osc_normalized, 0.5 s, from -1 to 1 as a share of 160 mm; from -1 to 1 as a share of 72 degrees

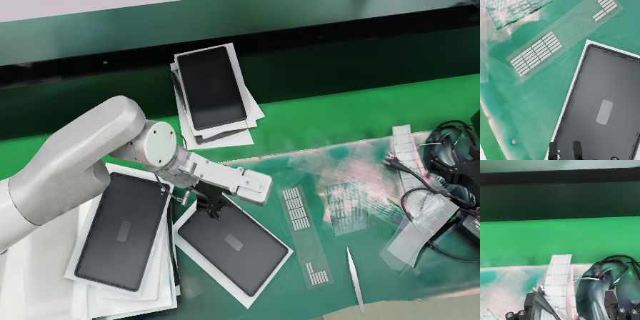R 465 -336 153, 79 22 -57, 26 -96 0, 70. L 348 71 117, 2 -44 -90, -97 20 -12, 16. Camera 123 19 852, 38 5 -92, 12 -99 0

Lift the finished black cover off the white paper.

[0.000, 0.000, 0.000, 0.000, 0.000, 0.000, -1.00, -0.068, -0.074, -0.214, 0.179, 0.022, -0.240, 0.73]
